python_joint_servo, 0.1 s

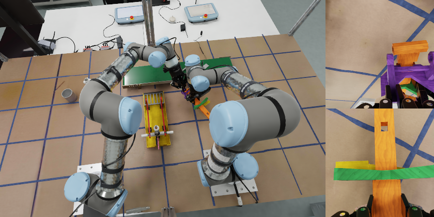R joints 93 -77 114 -113 -99 156, 430 -261 67, -25 -14 -96, -49 87 0, 38. L joints -118 -135 -62 -94 58 -48, 486 -183 138, -50 -34 -79, 48 -87 7, 10. Camera -36 -11 1019, 42 -3 -91, -11 -99 -2
right.servo_j([1.622, -1.339, 1.995, -1.973, -1.722, 2.721])
right.gripper.move(0.038)
left.servo_j([-2.053, -2.348, -1.088, -1.639, 1.020, -0.846])
left.gripper.move(0.010)

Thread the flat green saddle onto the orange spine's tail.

right.gripper.move(0.000)
left.servo_j([-2.054, -2.355, -1.085, -1.636, 1.022, -0.846])
left.gripper.move(0.000)
